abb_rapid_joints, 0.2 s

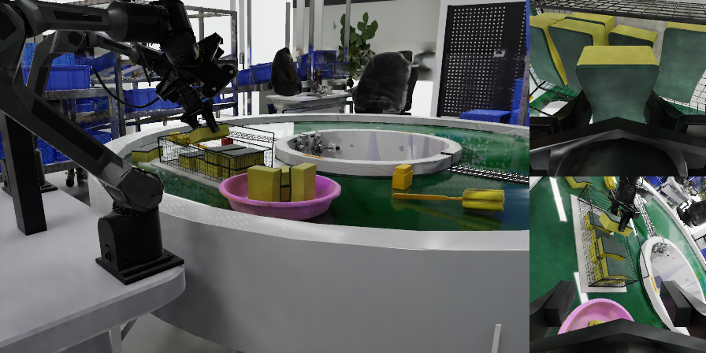R joints -5 48 -40 59 54 60, 218 -160 279, 61 66 -44, 71 -21 67, 85. L joints -15 113 -87 -22 46 -6, 450 128 121, 35 -35 -87, 2 93 -37, 51. Camera -315 -960 327, 65 72 -25, 74 -67 0
T_ROB_R: MoveAbsJ [-4.9,48.1,-40.1,59.3,54.3,60.2], vmax, fine, tool0;
T_ROB_R: g_MoveTo 84.8;
T_ROB_L: MoveAbsJ [-14.8,113.1,-87.1,-21.6,45.6,-6.1], vmax, fine, tool0;
T_ROB_L: g_MoveTo 50.8;

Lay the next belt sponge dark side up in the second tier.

T_ROB_R: g_MoveTo 84.7;
T_ROB_L: MoveAbsJ [-15.0,115.4,-81.9,-24.0,38.5,-2.3], vmax, fine, tool0;
T_ROB_L: g_MoveTo 45.6;
